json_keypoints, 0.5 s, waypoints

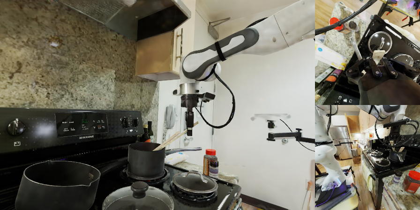R 542 -196 193, -5 -2 -100, -34 94 0, 25. Camera 349 513 295, 45 -89 2, -89 -45 5
{"arm": {"points": [548.0, -194.5, 312.8, 549.9, -217.7, 192.9, 534.5, -175.3, 193.0]}}

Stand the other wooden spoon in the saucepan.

{"arm": {"points": [605.1, -176.8, 279.8, 590.2, -193.5, 161.5, 583.5, -174.3, 161.4]}}
